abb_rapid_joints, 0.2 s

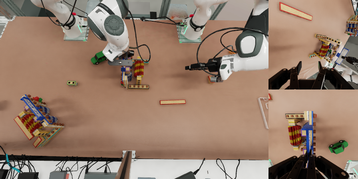R joints 29 24 20 -91 3 104 47, 400 -44 260, -26 1 -97, -1 -100 0, 7. L joints 13 6 -12 -127 -44 106 13, 462 357 243, -22 -69 -69, 26 -73 64, 57. Camera 839 24 935, -32 0 -95, -1 100 0
T_ROB_R: MoveAbsJ [29.2,24.2,20.2,-91.1,3.1,104.3,47.4], vmax, fine, tool0;
T_ROB_R: g_MoveTo 6.6;
T_ROB_L: MoveAbsJ [12.9,5.6,-12.0,-126.6,-44.2,106.2,12.6], vmax, fine, tool0;
T_ROB_L: g_MoveTo 57.3;

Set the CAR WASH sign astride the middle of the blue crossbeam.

T_ROB_R: MoveAbsJ [29.1,23.5,20.3,-91.8,3.2,104.1,47.3], vmax, fine, tool0;
T_ROB_R: g_MoveTo 0.4;
T_ROB_L: MoveAbsJ [14.2,8.6,-10.4,-123.6,-40.8,105.2,12.1], vmax, fine, tool0;
T_ROB_L: g_MoveTo 57.7;
